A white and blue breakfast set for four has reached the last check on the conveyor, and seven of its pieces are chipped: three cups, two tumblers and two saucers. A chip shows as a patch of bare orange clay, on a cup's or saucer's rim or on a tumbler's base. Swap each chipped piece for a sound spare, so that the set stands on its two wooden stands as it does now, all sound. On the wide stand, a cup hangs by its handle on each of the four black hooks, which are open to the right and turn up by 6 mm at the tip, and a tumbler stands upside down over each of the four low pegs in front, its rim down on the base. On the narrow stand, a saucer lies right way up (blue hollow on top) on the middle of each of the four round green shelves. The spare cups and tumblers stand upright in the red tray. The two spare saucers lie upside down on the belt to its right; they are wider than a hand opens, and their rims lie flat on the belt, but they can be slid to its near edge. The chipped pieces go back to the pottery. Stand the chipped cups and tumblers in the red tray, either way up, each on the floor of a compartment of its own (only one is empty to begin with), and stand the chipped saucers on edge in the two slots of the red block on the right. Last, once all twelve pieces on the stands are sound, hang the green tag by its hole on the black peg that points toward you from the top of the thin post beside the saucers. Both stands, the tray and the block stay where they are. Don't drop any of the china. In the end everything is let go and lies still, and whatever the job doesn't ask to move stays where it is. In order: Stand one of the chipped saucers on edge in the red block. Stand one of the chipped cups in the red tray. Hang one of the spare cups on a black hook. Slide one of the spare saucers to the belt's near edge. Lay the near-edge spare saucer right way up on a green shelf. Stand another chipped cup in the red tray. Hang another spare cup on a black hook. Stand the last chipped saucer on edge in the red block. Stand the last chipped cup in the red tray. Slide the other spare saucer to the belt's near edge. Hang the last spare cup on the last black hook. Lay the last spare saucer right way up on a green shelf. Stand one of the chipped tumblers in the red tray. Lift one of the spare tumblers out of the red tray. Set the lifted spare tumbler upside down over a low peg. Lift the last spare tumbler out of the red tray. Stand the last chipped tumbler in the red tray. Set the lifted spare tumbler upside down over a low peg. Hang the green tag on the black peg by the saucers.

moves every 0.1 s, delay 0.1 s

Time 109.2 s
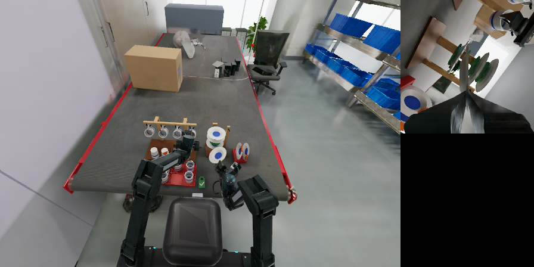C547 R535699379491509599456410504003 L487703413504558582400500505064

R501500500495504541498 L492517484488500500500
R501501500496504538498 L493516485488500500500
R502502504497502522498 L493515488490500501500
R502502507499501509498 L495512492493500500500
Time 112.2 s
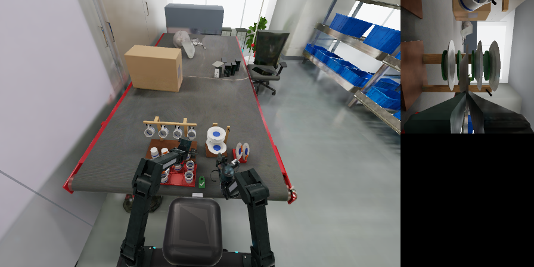C547 R535700395492500600499400500003 L482716407503574568400499505064

R497502522
R497502522
R496502522
R497503520
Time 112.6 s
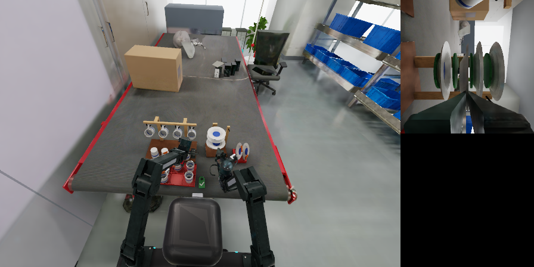C547 R534699405492499600499400499003 L482716407503574568400499505064

R497503518
R498506511
R498508505
R498506501
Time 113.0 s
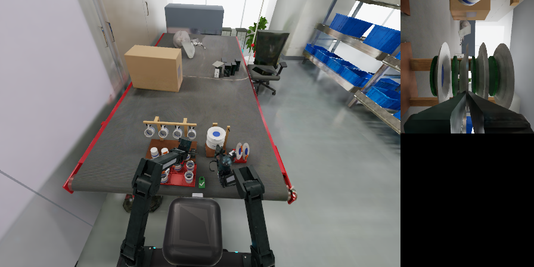C547 R534701410492500600499400500003 L482716407503574568400499505064

R499502501
R499500500500500500522
R499500500500500500522
R499501500500500500515
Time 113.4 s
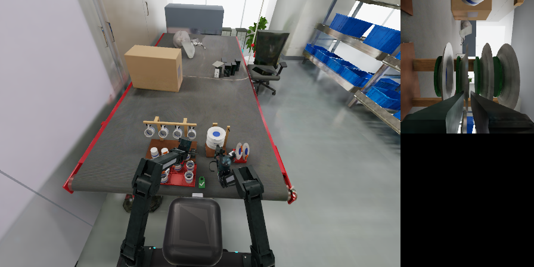C547 R534702410492500600499400500022 L482716407503574568400499505064

hold
hold
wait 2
R500499494
R501498488
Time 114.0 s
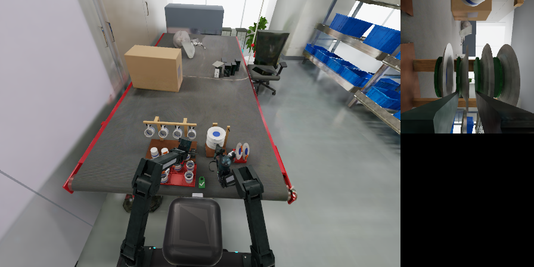C547 R533702410491500600499400500024 L482716407503574568400499505064

R502497482
R503495478
R501497479501499498540
R498498482500498495540
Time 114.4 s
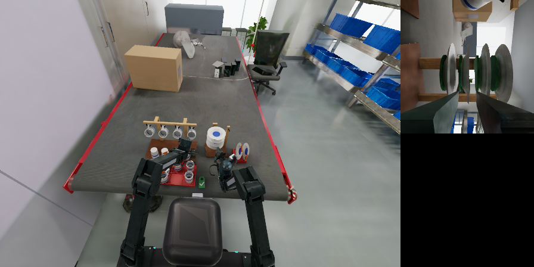C547 R534702402491501600498400500037 L482716407503574568400499505064

R492499484500495490530 L500504503
R487500484499492486511 L501508505
R484502483499490483500 L501512506
R484503482498489481500 L500512506501499499500
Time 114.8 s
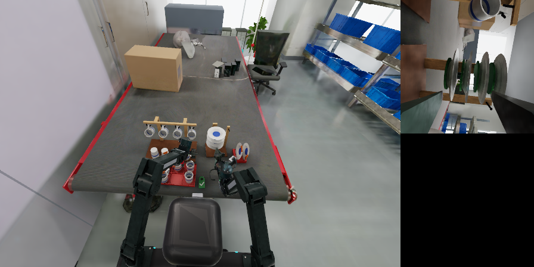C547 R530702396483504598483401501067 L483719408503574567400499505064

R484504482498489481500 L500510506
R483505482498489480500 L500509506
R483505482498489480500 L500505504
R483506481498489480500 L501501502
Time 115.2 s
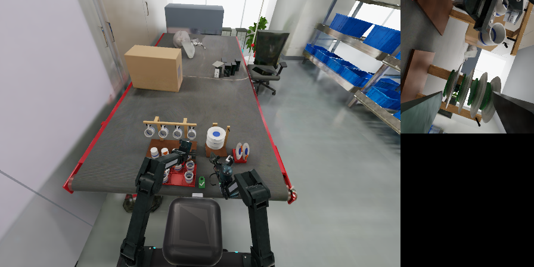C547 R524704390471512595460408499067 L483723410503574568400500505064

R484506481498489481500 L501499502501500500466
R484506481498489480500 L501499501501500500466
R485505482498489480500 L501500500500500500479
R485506481498489480500 L500500500500500500484
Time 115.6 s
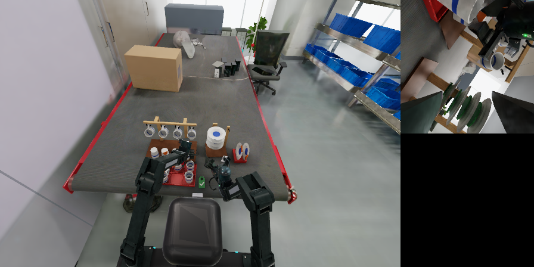C547 R519705384463521591442419495067 L483722410503573568400500505046

R485507481497489480500 L500500500500500500484
R485507481497490480500 L500500500500500500484
R485506481497490480500 L501491500
R486507481498490480500 L501482500
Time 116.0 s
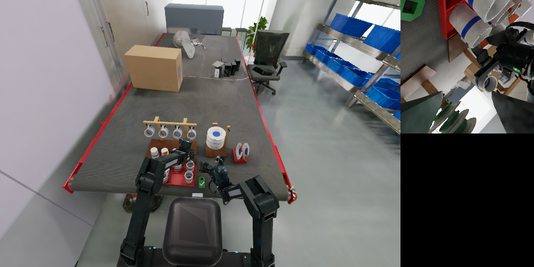C547 R512707377457535583423437487067 L483722410503573568400500505046

R487507481498490480500 L501475500
R488505482498491480500 L501469500
R488503483498491481500 L500467494
R488504483498491481500 L499466487
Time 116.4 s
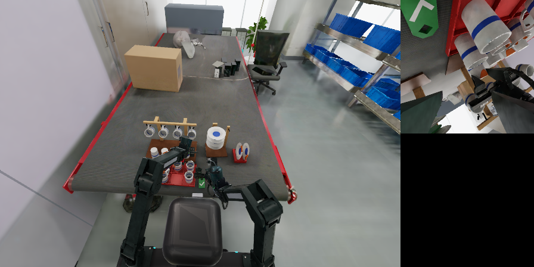C547 R506709369456548576413457477067 L483714410503574568400500505046

R489505484498491481500 L490468482
R490504485499491482500 L481472479
R494502489499494487500 L483481484
R495501491499495489500 L477486486
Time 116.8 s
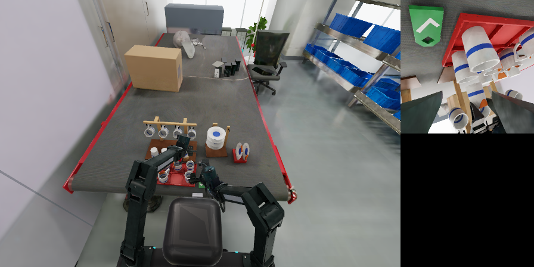C547 R501711364458558569409475466067 L479704403503573568400500505046

R495501491500496489500 L471489484
R493500490500495488500 L468486483
R495500493500497491500 L478487491
R497499495500497492500 L479490490
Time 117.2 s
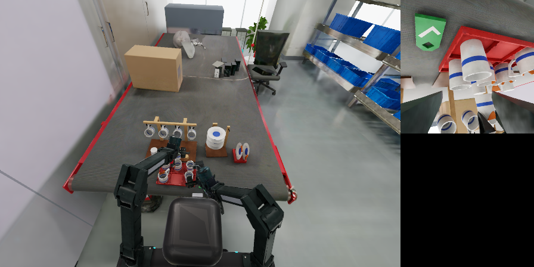C547 R498712360461564566409485461067 L469702398502574567400499504046

R497500494499497492500 L474494486
R496500493499497491500 L469493485
R497500494499498494500 L477492491
R498502498500499495500 L484494493
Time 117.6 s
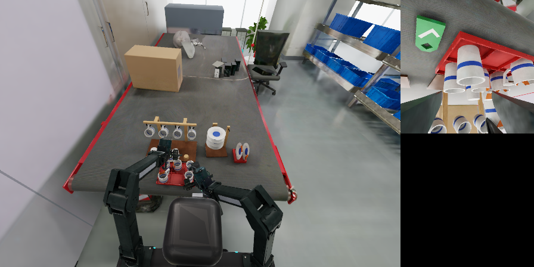C547 R496712358464568563410494456067 L458702393502574567400499503046

R498504501500499496500 L488495493
R498503502500499496500 L485495493
R498502501 L487495494
R498501501500500498500 L491495496
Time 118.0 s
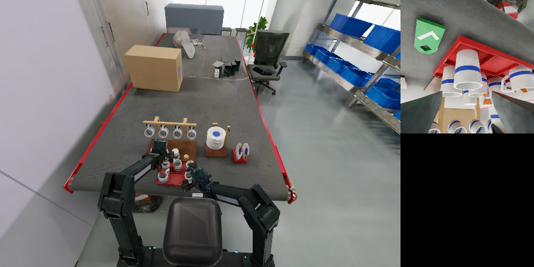C547 R495714358466571562411498453067 L453702389502574567400500504046

L494494497
R499501503 L495494498503500500490
R499503505 L495494498
R498504506 L493495498
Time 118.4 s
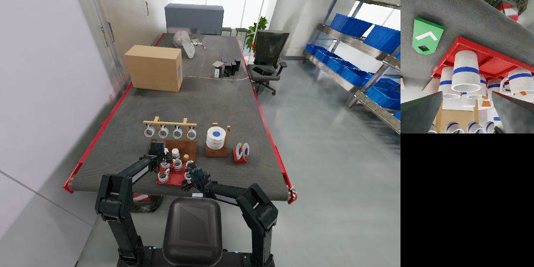C547 R494715358467572561412499453067 L451702388502574567400500504046

R498502506 L492494497
R498500505 L495494498
R499498504 L498494500
R500497503 L500494501
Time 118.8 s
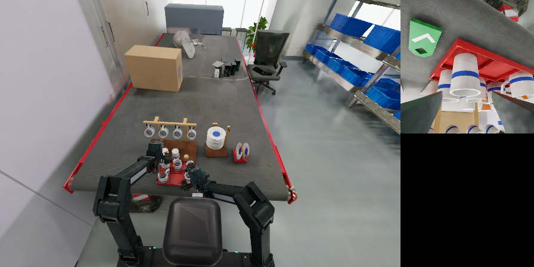C547 R493717359467572561412500453067 L448702387502574568400499504046

R500497503 L501494500
R500498502 L500494500
R500497502 L500494501
R501497502 L500496501
R501498501 L500498500
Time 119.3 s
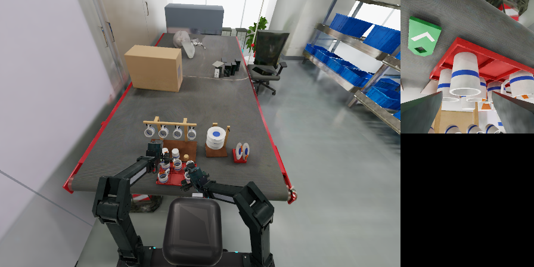C547 R493717359467571562412500453067 L449701387502573568400500504046

hold
hold
hold
hold
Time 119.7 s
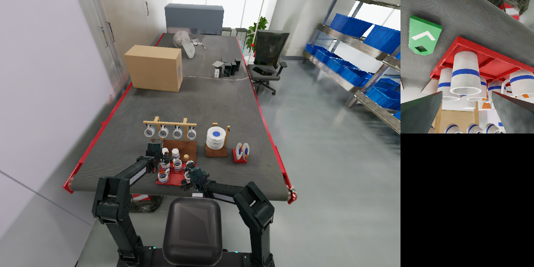C547 R493716360467571562412500453067 L449701387503573569400500504046

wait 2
R498505504
R496509508
R495512510
R494513510
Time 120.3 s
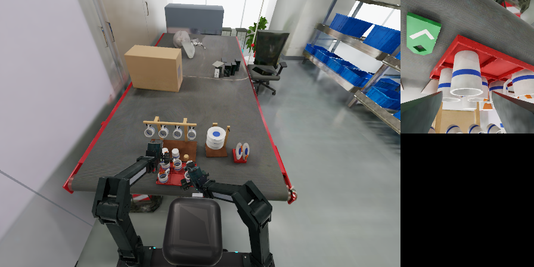C547 R492719362467571562411500454067 L449701387503573569400500504046

R494513510
R493513510
R494512508
R494511507
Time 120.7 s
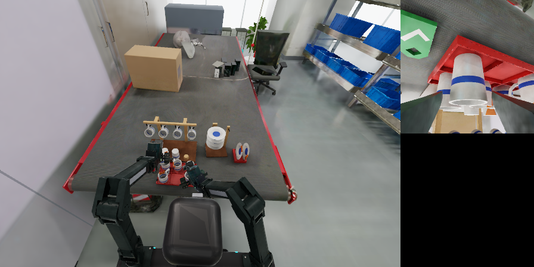C547 R491723366468571563411500455067 L449701387503573569400500504046

R496507504
R497504501
R498502499499498499467
R498502498499498499467
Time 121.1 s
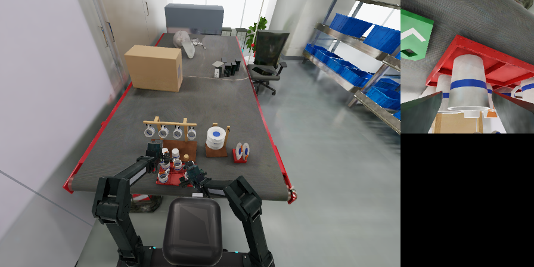C547 R490724368468571563411500455055 L449701387503573569400500504046

R498503498499498499480
R499504498499499500484
R499503498499499500484
R500503498499499500484
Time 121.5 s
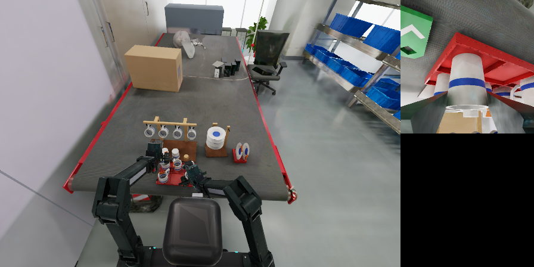C547 R490724368467571563411500454051 L449701387503573569400500504046

R500494498
R500485498
R500471499
R499458502
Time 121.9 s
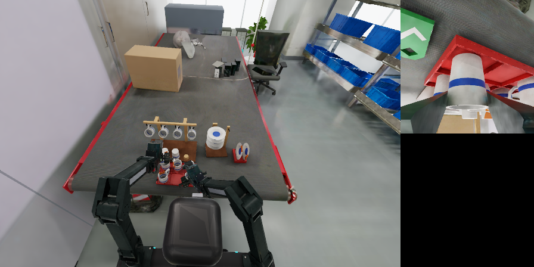C547 R490721366467573560412499453051 L449701387503573569400500504046

R498467504503501501490
R500476503501503504490
R503480502498504506490
R504477504496506512490
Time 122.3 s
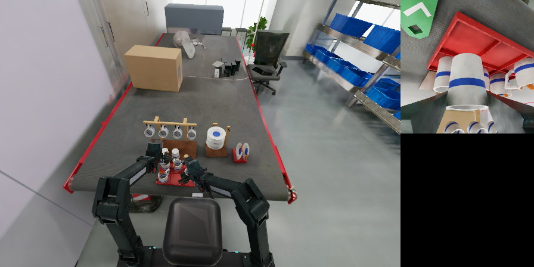C547 R490712366466573560411497454051 L449701387503573569400500504046

R504479508495508517490
R505484508494510519490
R505485507494510520490
R504483507494510521490
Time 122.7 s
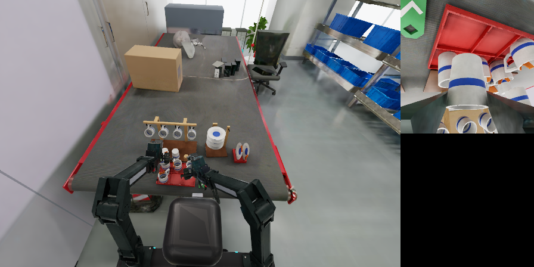C547 R492708368459570558410478463051 L449701387503573569400500504046

R504482508494510521490
R504482508494510521490
R503482507494509521490
R504482507494509521490
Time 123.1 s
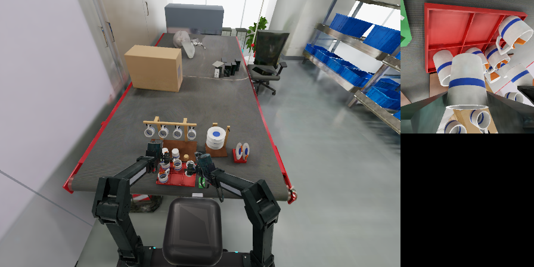C547 R494705369450565557414453478051 L449701387503573569400500504046

R504481508494510520490
R504481508494510520490
R504481508494510521490
R505481508494509521490
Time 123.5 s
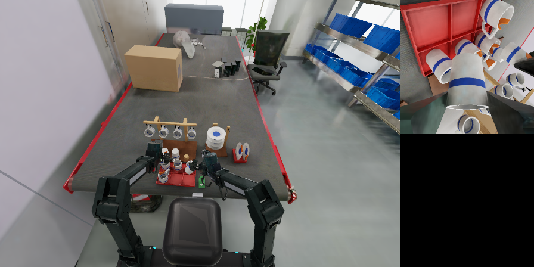C547 R496701371442558557426433493051 L449701387503573569400500504046

R505481508494509521490
R505481508494510520490
R504481507494510520490
R505480507495510521490 L509501493
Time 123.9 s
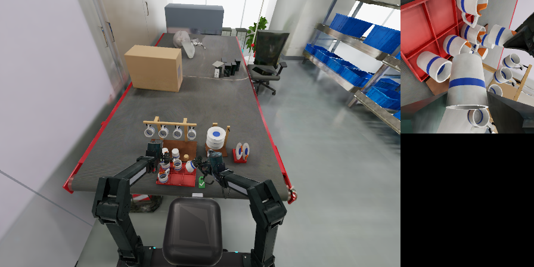C547 R498698373436549559444417509051 L449701387503573569400500504046

R506480508495509521490 L518502487
R505481508496508518490 L527503480
R504482507496507516490 L529503478499499499490
R503484505497507514490 L528503477
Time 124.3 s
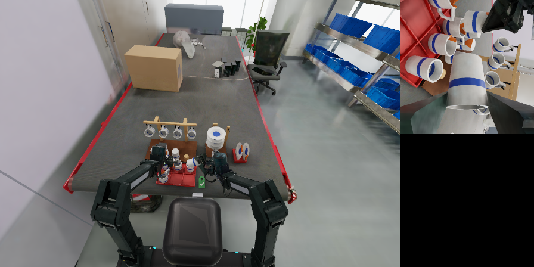C547 R500694375432540562465409521051 L456702381504573568400500506046

R503487504499505510490 L516502485
R503487504499505510490 L516505485
R504486505498506512490 L519508482
R505485506497506513490 L523509480
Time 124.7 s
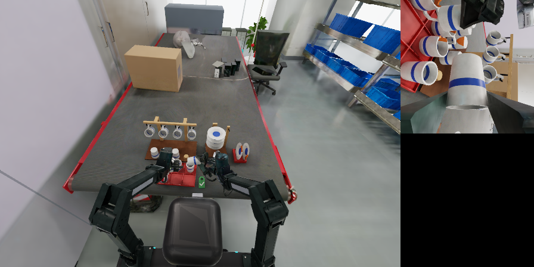C547 R501692376432534565481406529051 L466704373504574568400500506046

R504486505498505511490 L514513488
R503488504499504509490 L505515495
R503490503500503507490 L502517498
R503491503500503506490 L501516499
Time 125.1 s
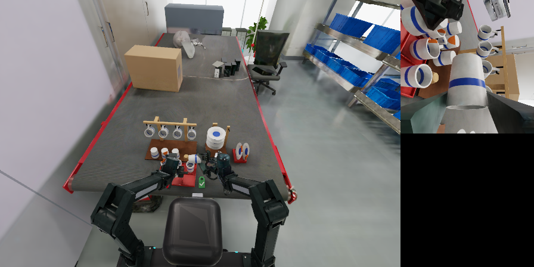C547 R502690377432529567493406534051 L470709369504573568400500505046

R502492503500503505490 L501512499
R501493502501502504490 L500508500
R502493503501502503490 L500507500
R502493503501502503490 L499509500
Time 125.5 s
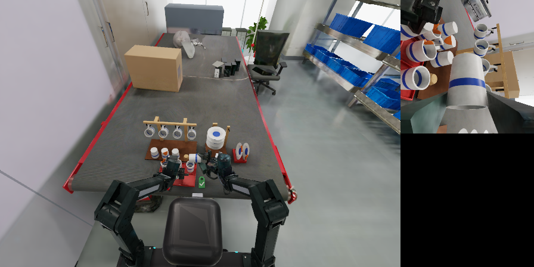C547 R502690377432528568497407535051 L470712369504573568400501505046

R502493503501502503490 L498510500
R502492503502502503490 L498511500
R503493503502502503490 L498509500
R503493502502502502490 L498506499
